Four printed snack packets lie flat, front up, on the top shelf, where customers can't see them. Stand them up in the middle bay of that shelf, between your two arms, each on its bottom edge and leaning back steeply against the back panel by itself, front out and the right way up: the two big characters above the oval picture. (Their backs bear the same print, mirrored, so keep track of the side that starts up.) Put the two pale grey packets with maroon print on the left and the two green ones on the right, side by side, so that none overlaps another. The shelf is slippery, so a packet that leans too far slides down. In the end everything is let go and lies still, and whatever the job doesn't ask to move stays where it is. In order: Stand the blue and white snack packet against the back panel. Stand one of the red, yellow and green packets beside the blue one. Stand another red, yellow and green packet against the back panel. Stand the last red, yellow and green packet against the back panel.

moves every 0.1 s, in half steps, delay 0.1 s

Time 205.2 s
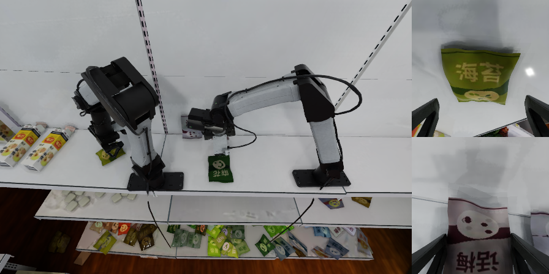C548 R515641385510579561402518493075 L404645361481598492570508429098

R513508515499500494500
R512508512501500494500
R509508508
R506508501
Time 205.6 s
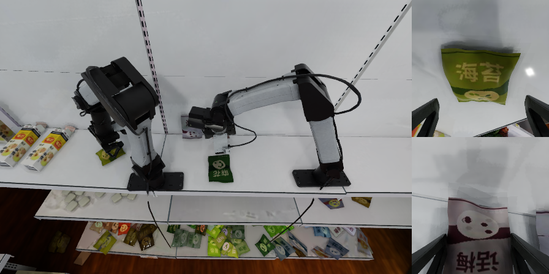C548 R516641386511578561402519493075 L404645361481598492570508429098

R506506501
R506506499
R506504499
R506504499
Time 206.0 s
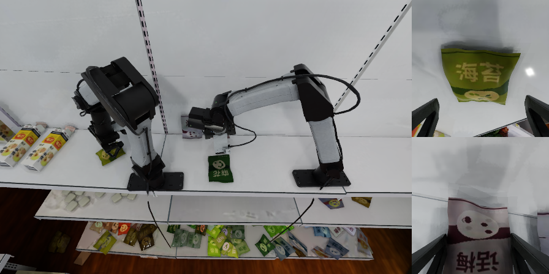C548 R516642386511578562402520493075 L404645361481598492570508429098

hold
hold
hold
hold
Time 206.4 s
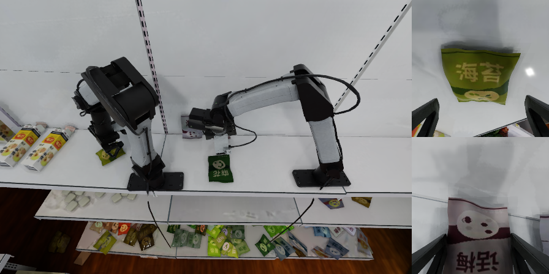C548 R517642386512578561402521493075 L404645361481598492570508429098

R498504510498502500500 L495504503502500502500
R499508518498504498500 L489506506505498507500
R497506516 L496510501502498502500
R490500508 L508518491495498495500
R485492501499498504523 L510522490494498491500
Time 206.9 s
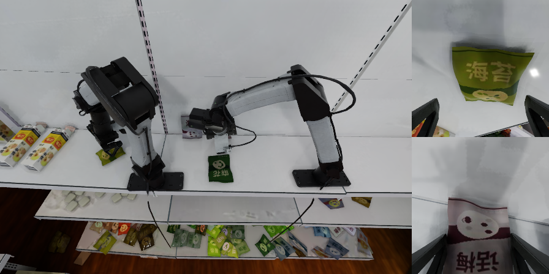C548 R518644389515578561403522495075 L402645363478597494570512429098

R485492501499498504523 L510524492494498491500
R488492500500498502512 L507522493495498493500
R488492500 L505522493495498493500
R487486495499498504500 L505520493495498493500
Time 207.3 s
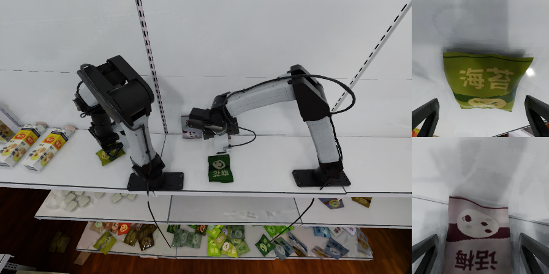C548 R517644389514578561403522494097 L402648362481598492570507429098

R490482488501496506500 L507520493495498493500
R491466474500492508500 L505518495497498495500
R491450462502490511500 L503516494
R494452434493490515500 L505516493497498495500
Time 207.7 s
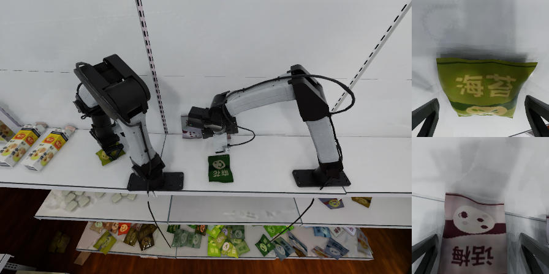C548 R516643389513578561402521494097 L402651362484598490570504429098

R495460409484492521500 L508516491495498495500
R502476413480496519500 L508514491495498495500
R508492408474502517500 L505510493
R511502402470504517500 L505508495
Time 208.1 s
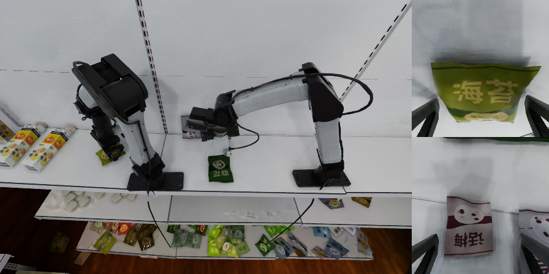C548 R514638379504581558402513489097 L403652362485598488571502429098

R511506390466504518500 L505508497
R510498416473504515500 L505508495
R510496414471506515500 L507508495
R511498412470506517500 L507508495
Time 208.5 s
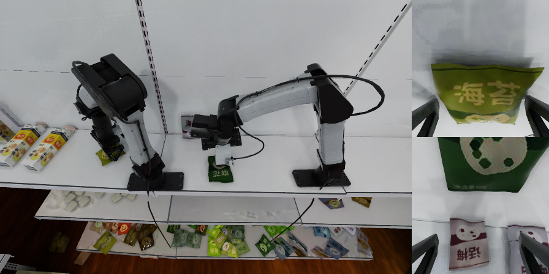C548 R515641367500588548401507489097 L402653362485598488571502429098

R511500402468506516500 L507508495
R509498410471504515500 L507508493
R508500426475506512500 L507506493
R508504438478506510500 L505504495
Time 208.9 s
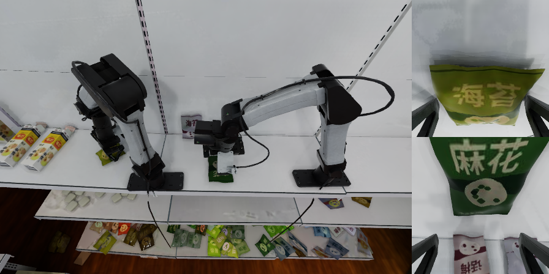C548 R516642357498592538400502490097 L403653362486598488571502429098

R507504444480504508500 L505504497
R507502451482502507500 L505504497
R507500452485502505500 L505504497
R506500456487502506500 L505504497
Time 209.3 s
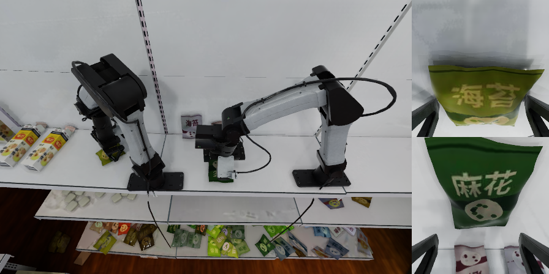C548 R516644352497594533400500492097 L403653362486598488571502430098

R506502458487502506500 L505504497
R508504461487502504500 L505504497
R509504461487502504500 L505504497
R509502465489500504500 L505504497
